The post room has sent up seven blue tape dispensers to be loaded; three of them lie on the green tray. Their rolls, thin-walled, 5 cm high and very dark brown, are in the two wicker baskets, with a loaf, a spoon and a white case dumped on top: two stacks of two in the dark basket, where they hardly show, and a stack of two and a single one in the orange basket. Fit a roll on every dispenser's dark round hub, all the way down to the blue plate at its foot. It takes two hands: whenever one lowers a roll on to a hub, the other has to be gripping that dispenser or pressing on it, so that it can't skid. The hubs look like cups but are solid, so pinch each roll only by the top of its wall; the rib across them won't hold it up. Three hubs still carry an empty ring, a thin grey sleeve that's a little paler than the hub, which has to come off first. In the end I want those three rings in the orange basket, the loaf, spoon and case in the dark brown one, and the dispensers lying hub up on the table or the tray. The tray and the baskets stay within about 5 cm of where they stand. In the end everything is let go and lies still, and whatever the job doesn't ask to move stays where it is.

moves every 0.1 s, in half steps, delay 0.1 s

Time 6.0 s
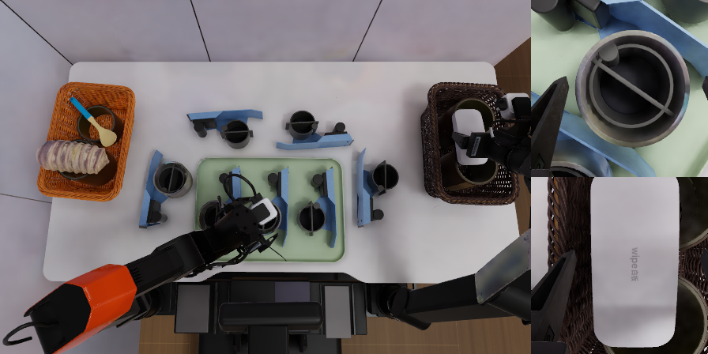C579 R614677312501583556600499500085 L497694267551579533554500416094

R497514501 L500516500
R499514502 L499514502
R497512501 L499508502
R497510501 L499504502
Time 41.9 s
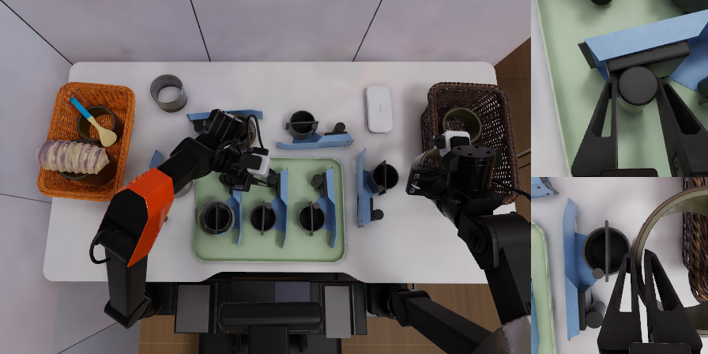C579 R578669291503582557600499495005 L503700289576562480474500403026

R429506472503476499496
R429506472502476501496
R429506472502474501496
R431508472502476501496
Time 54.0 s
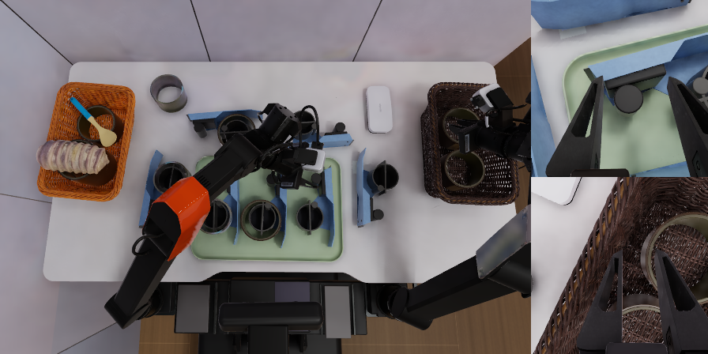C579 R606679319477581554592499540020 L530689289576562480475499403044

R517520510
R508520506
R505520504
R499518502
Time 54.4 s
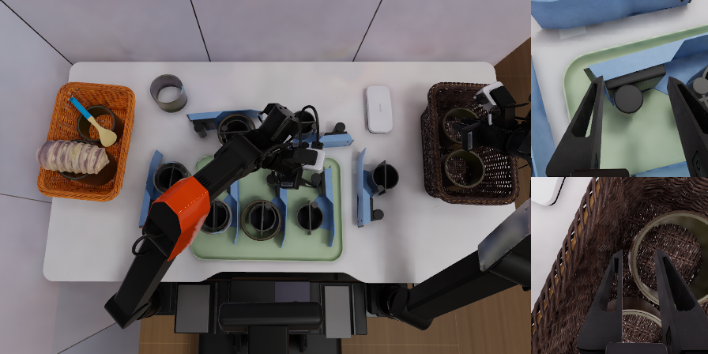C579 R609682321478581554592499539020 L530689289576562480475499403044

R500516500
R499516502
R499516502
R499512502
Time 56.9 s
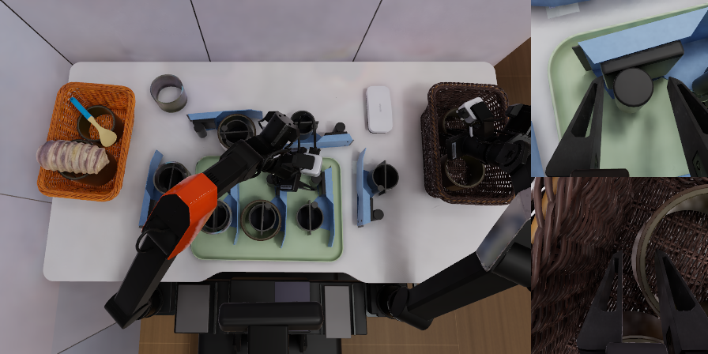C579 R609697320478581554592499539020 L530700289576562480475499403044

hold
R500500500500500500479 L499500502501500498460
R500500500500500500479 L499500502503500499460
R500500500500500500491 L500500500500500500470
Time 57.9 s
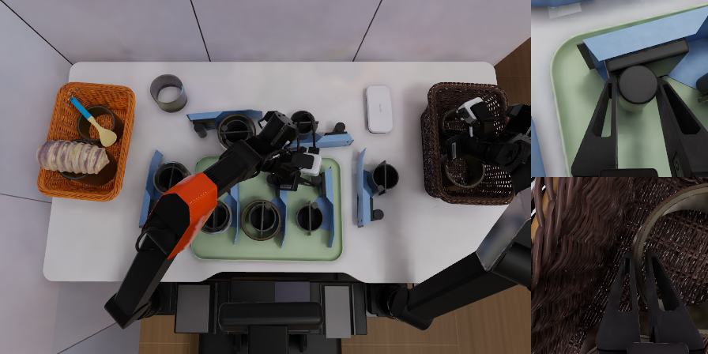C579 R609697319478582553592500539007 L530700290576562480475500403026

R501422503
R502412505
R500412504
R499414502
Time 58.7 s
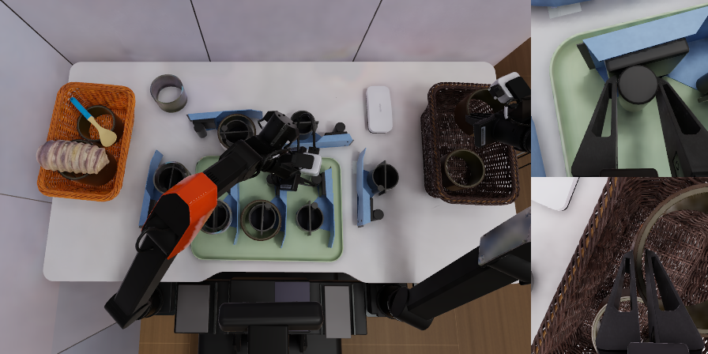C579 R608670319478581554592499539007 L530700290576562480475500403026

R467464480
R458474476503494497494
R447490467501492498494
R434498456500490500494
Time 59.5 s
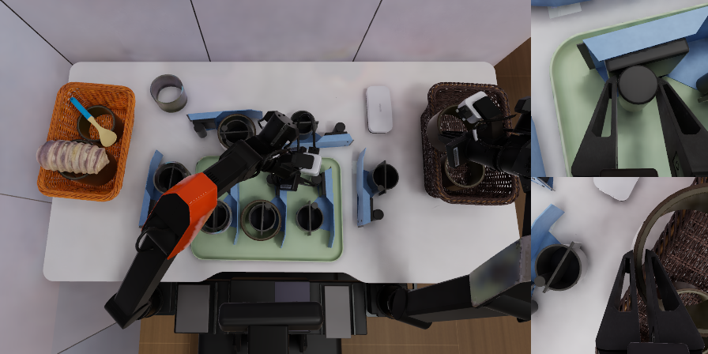C579 R590668308472582551588500548007 L530700290576562480475500403026

R435502454503492499494
R434502456503492499494
R434502456503490499494
R436502457503490499494
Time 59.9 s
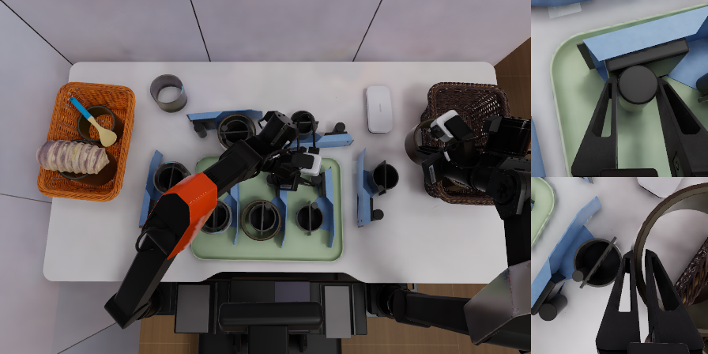C579 R577670300470582549585500552007 L530700290576562480475500403026

R437502455503490499494
R436502457503490499494
R436502457503490499494
R438502458502490501494
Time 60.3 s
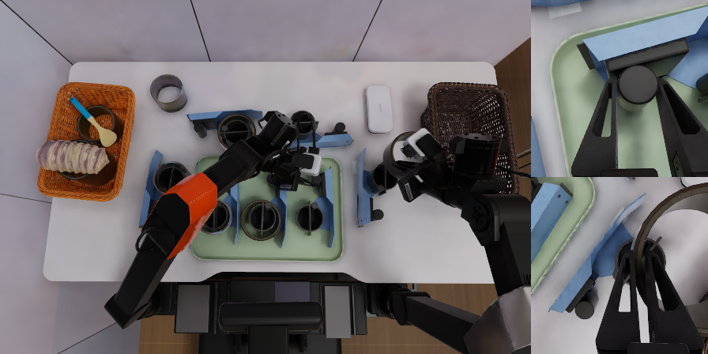C579 R565672292467582547582500557007 L530700290576562480475500403026

R438504458504490502494
R438504458504490500494
R437504455503490499494
R436504457502490501494
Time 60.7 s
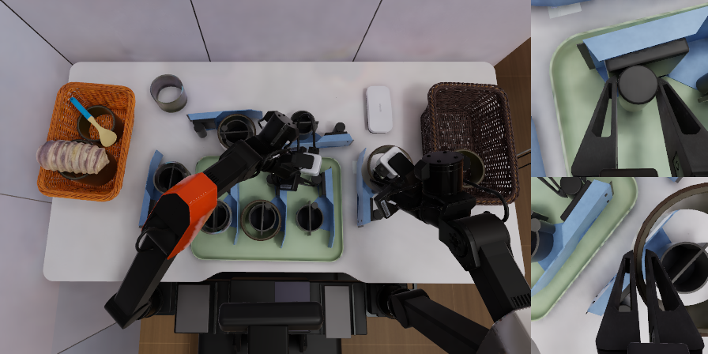C579 R554674284465582546579500562007 L530700290576562480475500403026

R438504458502490501494
R438504458502490501494
R438504458502488501494
R435506459502488501494
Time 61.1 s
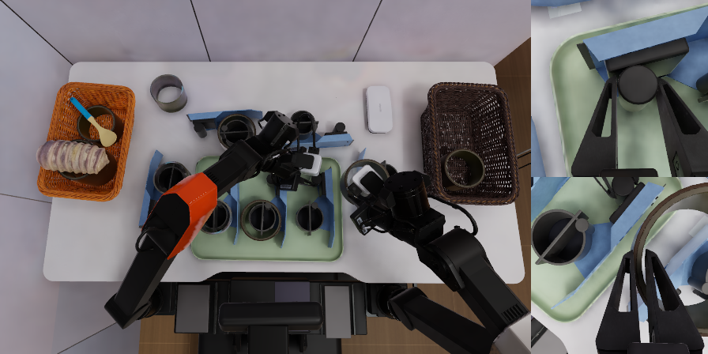C579 R542675276462582543575500566007 L530700290576562480475500403026

R437506460502490501494
R438506458502490501494
R438508458502490501494
R444508463500490500494
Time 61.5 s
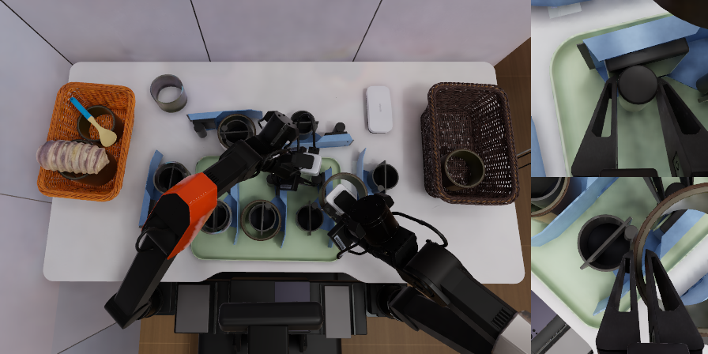C579 R530676269459581542571500570007 L530700290576562480475500403026

R451510468500490500494
R458506476500494500494
R464504479500494500494
R471504482
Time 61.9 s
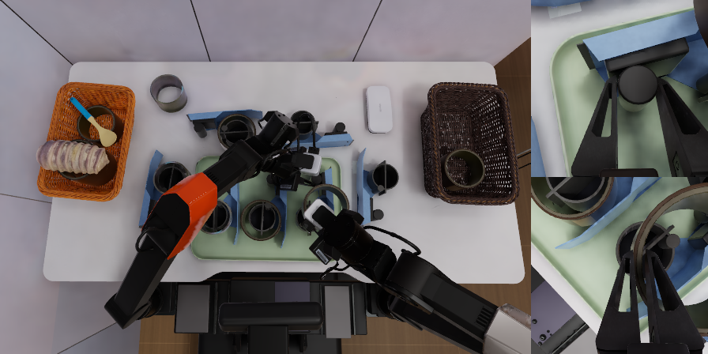C579 R521678263457581539567500574007 L530700290576562480475500403026

R474502486
R478500490502498501494
R482502492
R485504493501498503494
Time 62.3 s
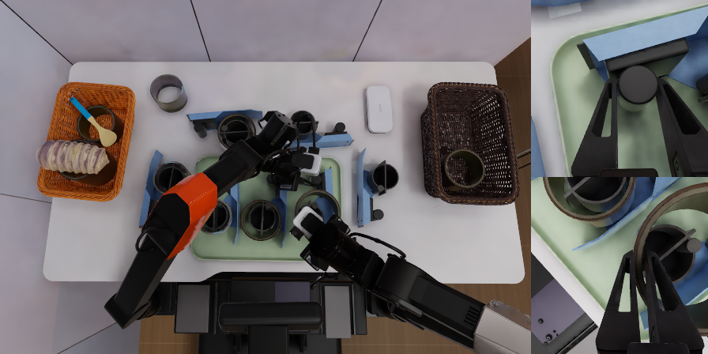C579 R517680260457582539566499575007 L530700290576562480475500403026

R487508494
R493510497
R497514497
R499512497
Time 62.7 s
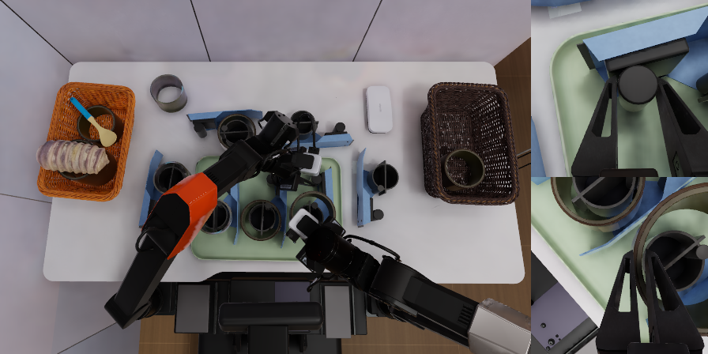C579 R515681259456581539565500576007 L530700290576562480475500403026

R499510497
R498504499
hold
hold
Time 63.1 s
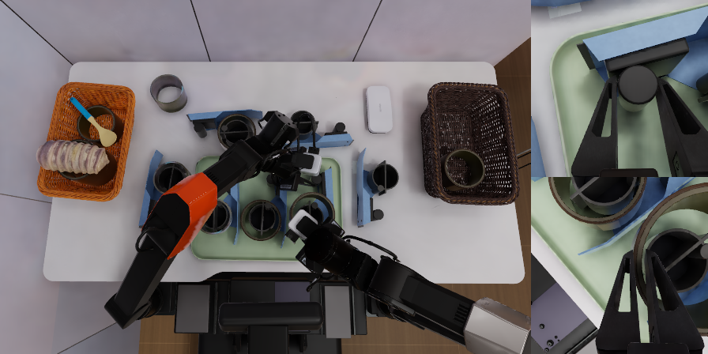C579 R515683259456581538565500576007 L530700290576562480475500403026

hold
R500510496
R502522492
R503534493
R502538496
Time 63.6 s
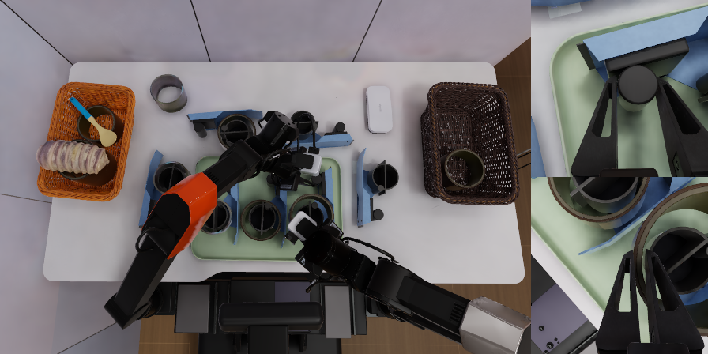C579 R515685258455581539565500576007 L530700290576562480475500403026

R503536499
R503534499
R503528499
R501524498
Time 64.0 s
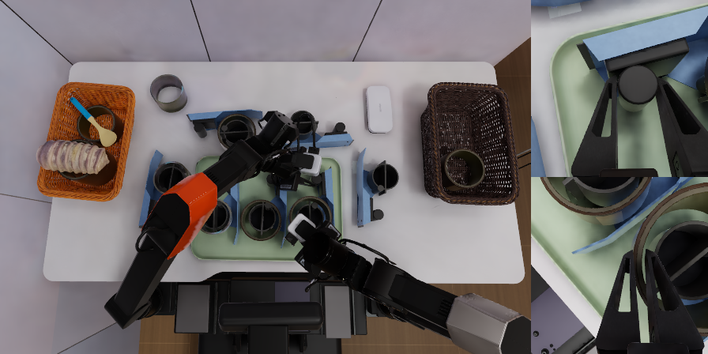C579 R515692258455581539565500576007 L530700290576562480475500403026

R500520500
R502518501
R502516501
R502514501
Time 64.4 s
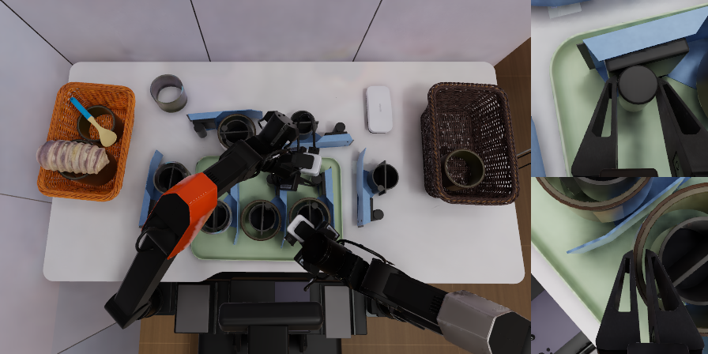C579 R515695258455581539565500576007 L530700290576562480475500403026

R500514500
R500514500
R500514500
R500512500
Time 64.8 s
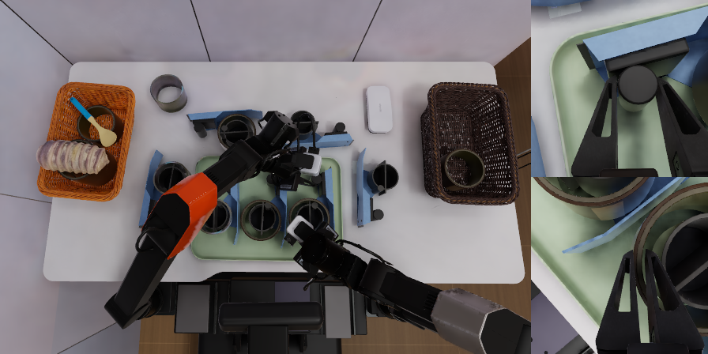C579 R515698258455581539565500576007 L530700290576562480475500403026

R502506501501500498514
R502502501500500500506
hold
hold
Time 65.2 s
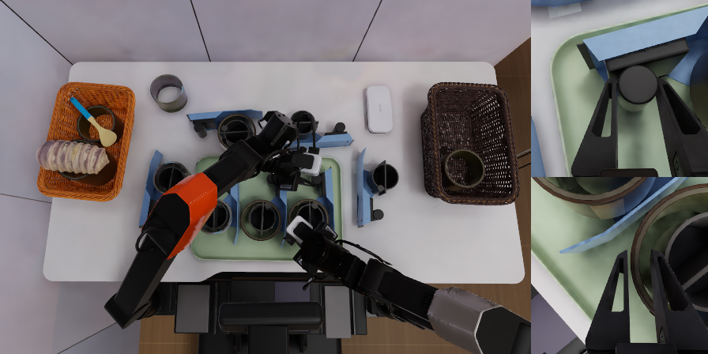C579 R515699258455581539565500576013 L530700290576562480475500403026

hold
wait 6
L500500500500500500515
L500500500500500500515
L500500500500500500513
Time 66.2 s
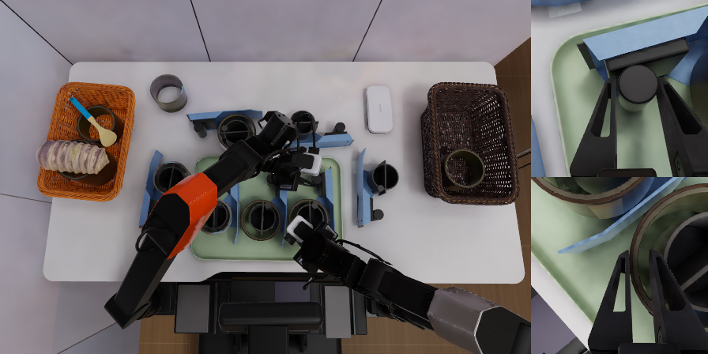C579 R515699258455581539565500576012 L530700290576562480475500403032

hold
hold
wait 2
R500486500
R500472500
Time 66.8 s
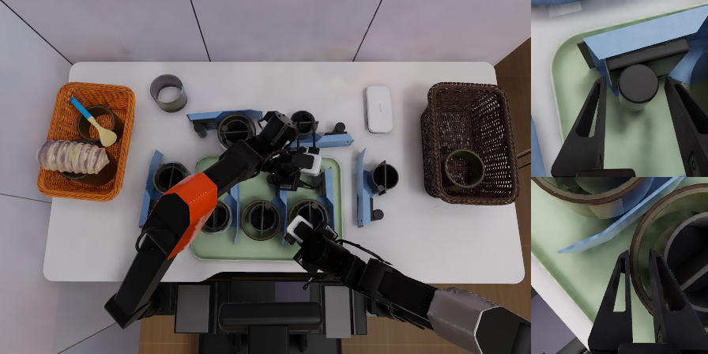C579 R515699258456581539565500576012 L530700290576562480475500403040

R497450501
R495432502
R501420503
R509416504501502503500
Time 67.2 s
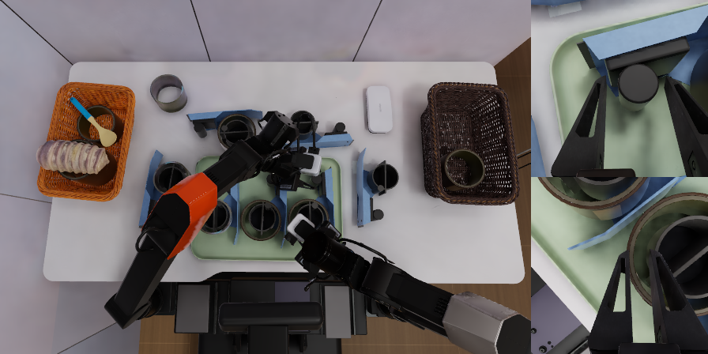C579 R516691258457582538565499576012 L530700290576562480475500403040

R511422505
R532448512499512502500
R553474518496520500500
R569488519494524499500 L499486502
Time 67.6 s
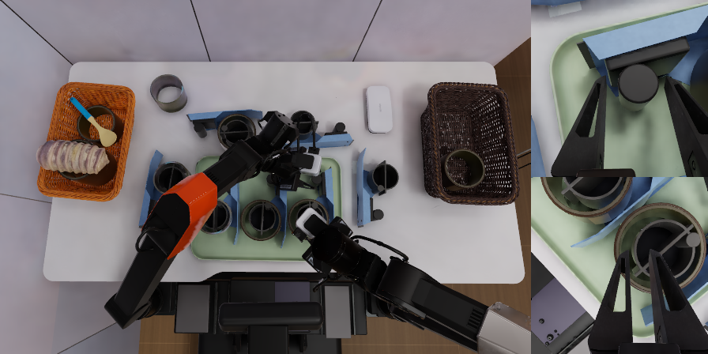C579 R520679260459582540569500572012 L530700290576562480475500403040

R570494519493522501500 L500472500
R570494519495522502500 L502450501
R573498518494524499500 L501434503
R571498518494522499500 L519440493505496498500
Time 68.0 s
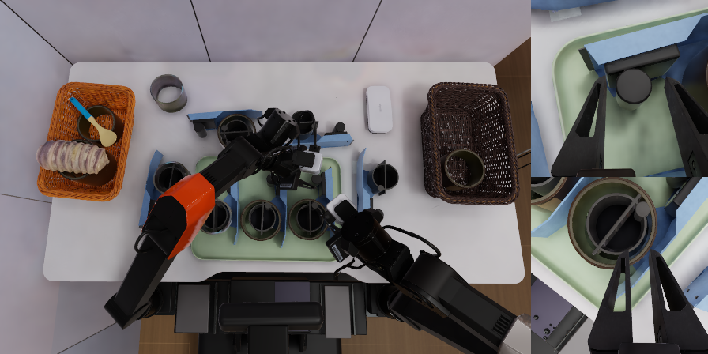C579 R534679264465584542580503560012 L529695289575562479475498403040

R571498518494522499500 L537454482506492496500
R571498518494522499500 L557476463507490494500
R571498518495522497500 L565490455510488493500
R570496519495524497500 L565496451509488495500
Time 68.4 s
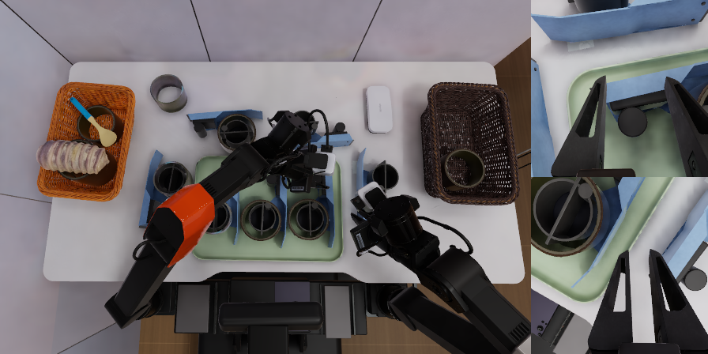C579 R548679268473586543588504548012 L537688287578562488483502401040

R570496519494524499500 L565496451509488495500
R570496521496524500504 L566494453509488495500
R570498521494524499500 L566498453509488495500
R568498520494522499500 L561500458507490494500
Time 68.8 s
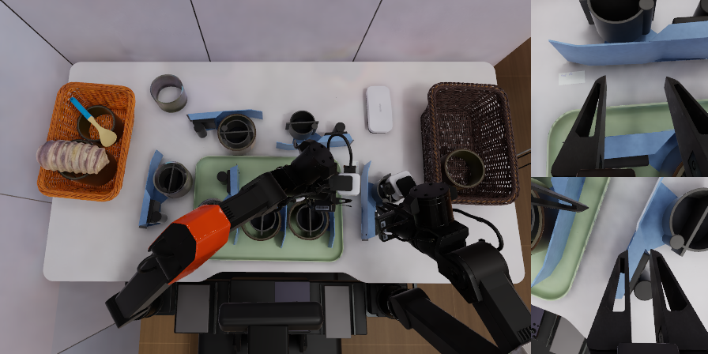C579 R562679272481588543594504534014 L549688280580560501495509401040

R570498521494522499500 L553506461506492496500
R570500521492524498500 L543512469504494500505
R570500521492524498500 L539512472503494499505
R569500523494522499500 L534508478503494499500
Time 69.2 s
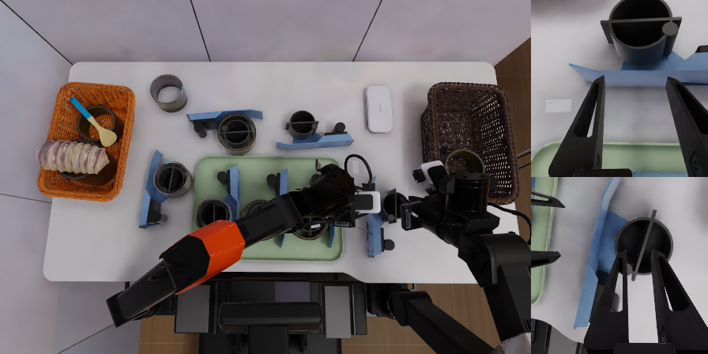C579 R575679276488590542598504519015 L558688274581559509502513401043

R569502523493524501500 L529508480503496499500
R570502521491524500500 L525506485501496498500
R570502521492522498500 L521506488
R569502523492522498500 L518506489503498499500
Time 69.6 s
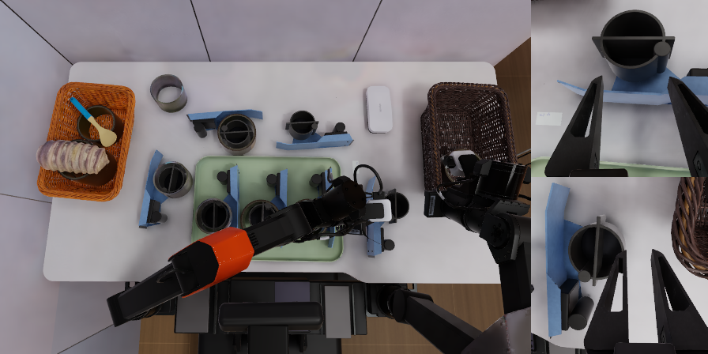C579 R589679279495592539600504503015 L562689272581558513505514401045

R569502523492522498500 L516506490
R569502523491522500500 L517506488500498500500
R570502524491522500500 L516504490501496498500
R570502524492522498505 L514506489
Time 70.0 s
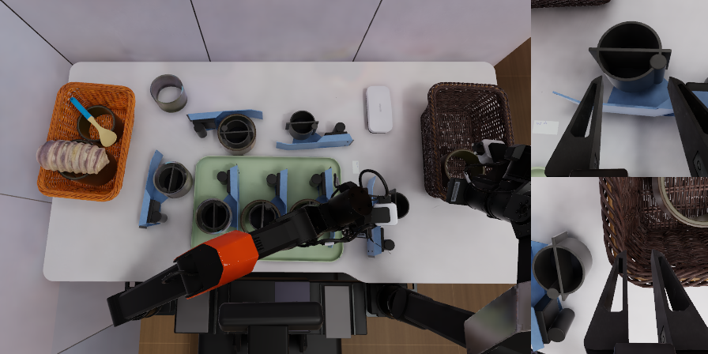C579 R602678283501594535599504488015 L565688270581557515508516402045

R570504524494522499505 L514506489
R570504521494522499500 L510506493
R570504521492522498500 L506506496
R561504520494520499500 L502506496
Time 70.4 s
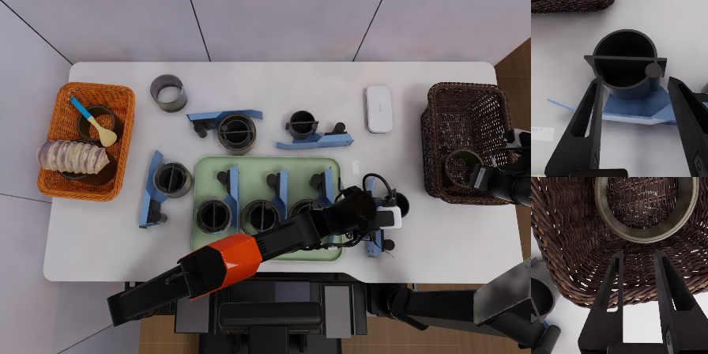C579 R616678287507595531597501474020 L567688269581556516508516402045

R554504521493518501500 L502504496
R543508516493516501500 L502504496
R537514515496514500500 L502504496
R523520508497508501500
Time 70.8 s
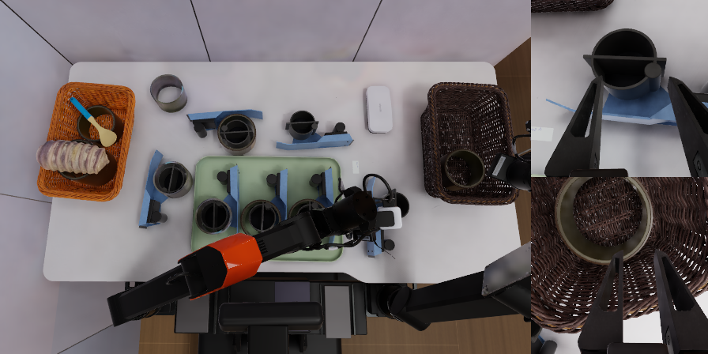C579 R625679291511596526593500463020 L567689269581556516508516402045

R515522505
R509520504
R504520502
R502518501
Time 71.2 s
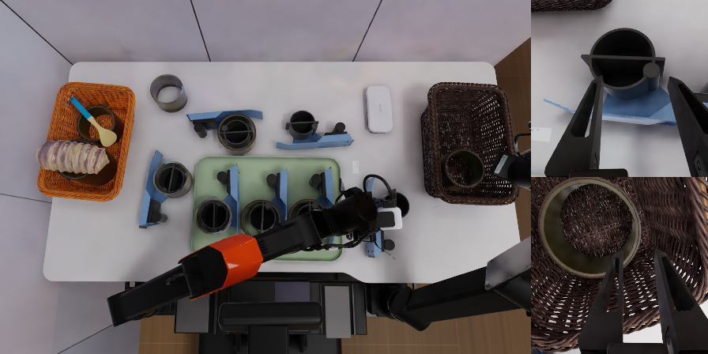C579 R628682291511596526592500460020 L567689269581556516508516402045

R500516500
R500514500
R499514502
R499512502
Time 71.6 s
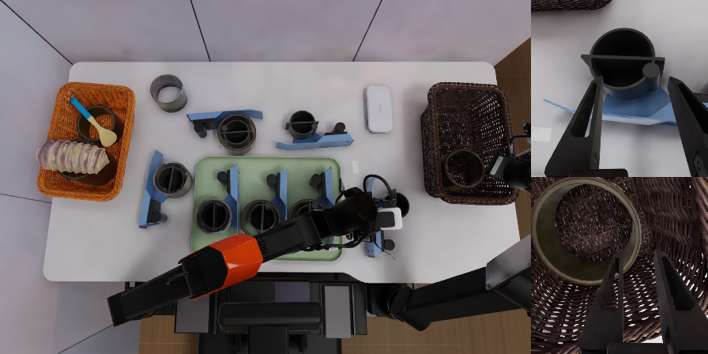C579 R629686291511596525592500460020 L567689269581556516508516402045

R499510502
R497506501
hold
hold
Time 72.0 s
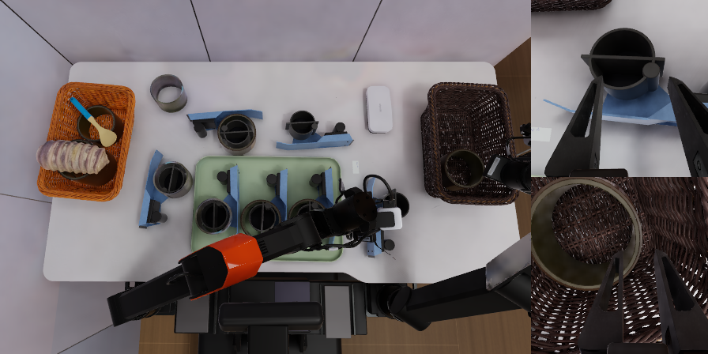C579 R629688291511596525592500460020 L567689269581556516508516402045

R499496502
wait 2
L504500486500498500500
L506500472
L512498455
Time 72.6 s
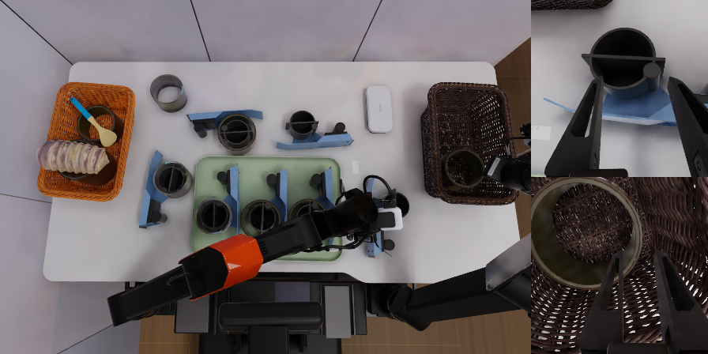C579 R629688291511596525592500460020 L568690268581557517510516402045

L513496449
L512492455
L510490460501500498500
L507488470
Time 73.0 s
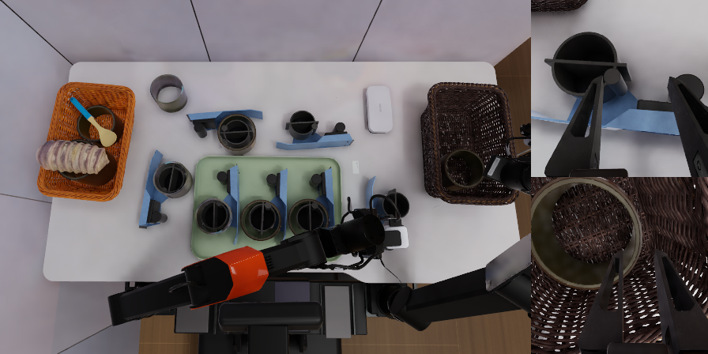C579 R629688291511596525592500460020 L570691259580558517509516402045

L506488474
L506490478
L504490482
L505490485
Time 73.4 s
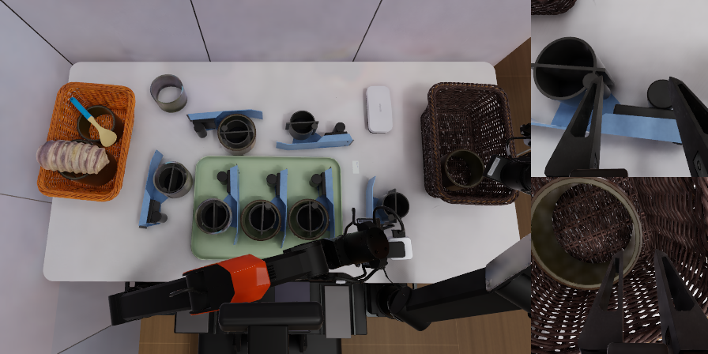C579 R629688291511596525592500460020 L571691255580557517510516402045

L504490486
L504490486
L502494486
L502494486
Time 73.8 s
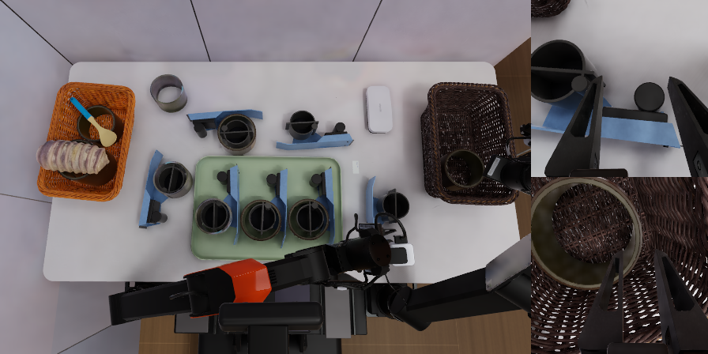C579 R629688291511596525592500460020 L572691252580557517510516402045

L503492488501498498500
L503492495
L502492496
L500492500
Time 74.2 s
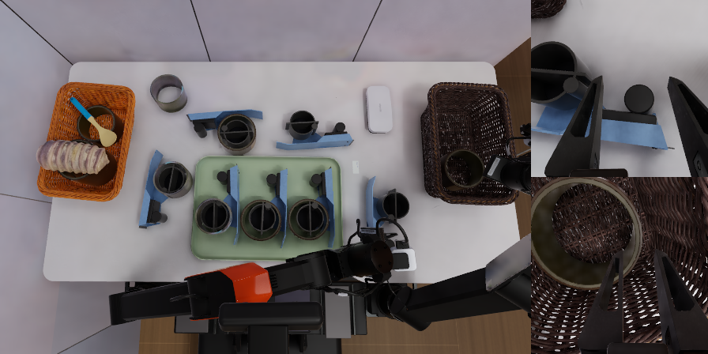C579 R629688291511596525592500460020 L572691250580557518510516402045

L500494500
L500492500
L500492500
L500492500
L500494500
L500496500
hold
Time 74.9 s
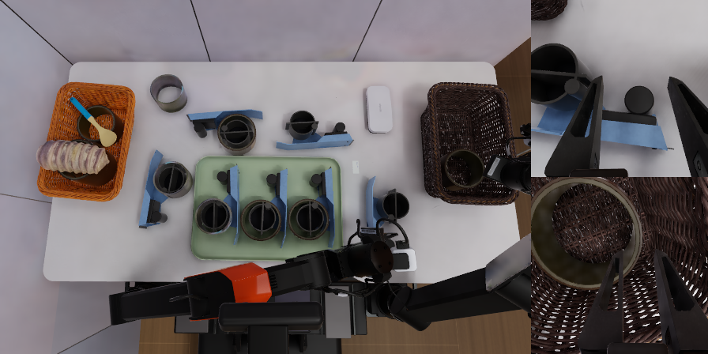C579 R629688291511596525592500460020 L572690250580557518511516402045

hold
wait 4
R502510501 L500512500
R504518502 L500522500
R504524502 L497532501
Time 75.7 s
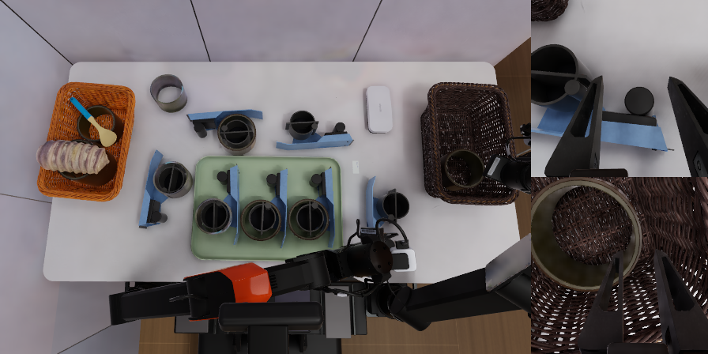C579 R629688292511596525592500460020 L572690250581556518511516402045

R502524501 L497534501499502502500
R502522501 L497530501
R500520500 L498526504
R500518500 L498524504
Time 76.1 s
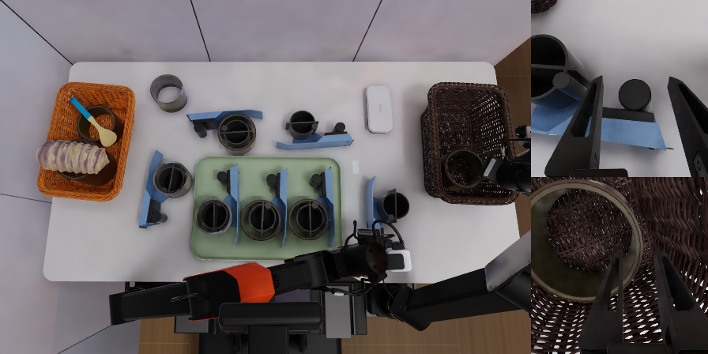C579 R629692292511596526592500460020 L572694250581556518510516402045

R501518498 L499524502
R500516500 L499526502
R500516500 L501526503
R500514500 L499526502
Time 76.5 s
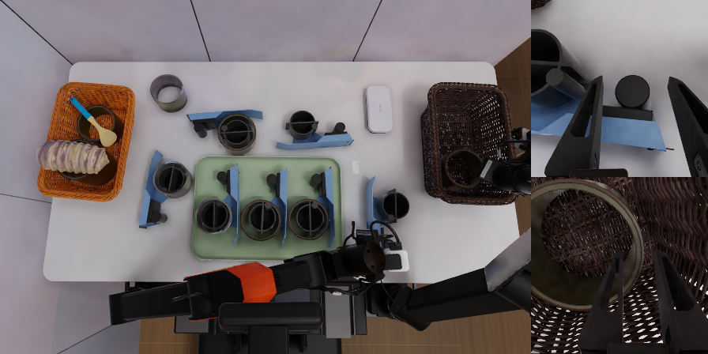C579 R629695292511596526592500460020 L572697249581556517510516402045

R500514500 L499524502
R500510500 L499518502
R500506500 L501512503
L501510503
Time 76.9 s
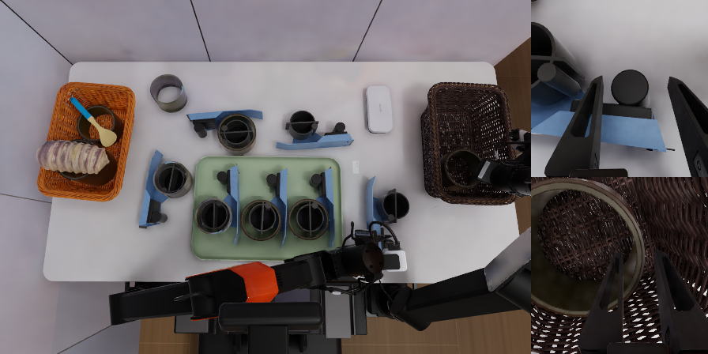C579 R629696292511596526592500460020 L572699249581556517510516402045

L499510502
L499510502
L501508503
L500506504
L498506504
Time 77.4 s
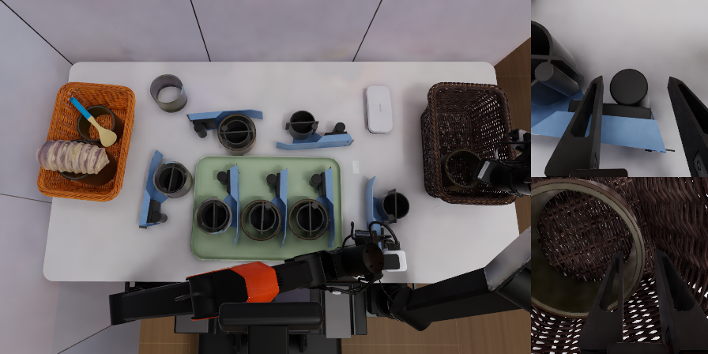C579 R629697292511596525592500460020 L572700249581556517510516402045

L498506504
L499504502
hold
R500500500498500499480 L499502502500500500460
R500500500498500499480 L499502502500500500460
